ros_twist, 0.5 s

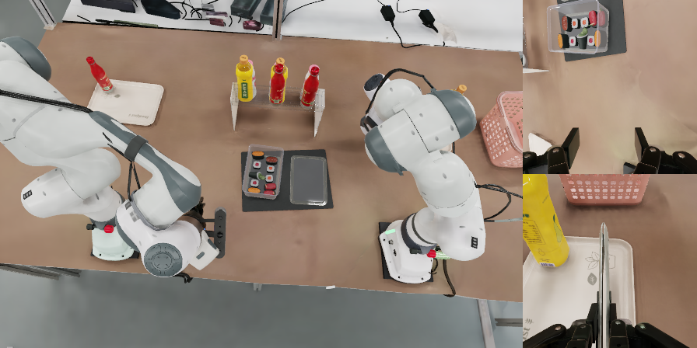R 433 -571 96, 0 -69 -72, -100 -5 5, 17. L -41 180 273, 50 1 -87, -87 -3 -50, 61. Camera -303 -1 1181, 41 2 -91, 7 -100 2

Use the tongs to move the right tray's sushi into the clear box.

right_twist: {linear: {x: 0.009, y: -0.021, z: -0.034}, angular: {x: -0.02, y: -0.01, z: -0.06}}
right_gripper: {position: 0.000}
left_twist: {linear: {x: 0.000, y: 0.000, z: 0.000}, angular: {x: 0.00, y: 0.00, z: 0.00}}
left_gripper: {position: 0.062}
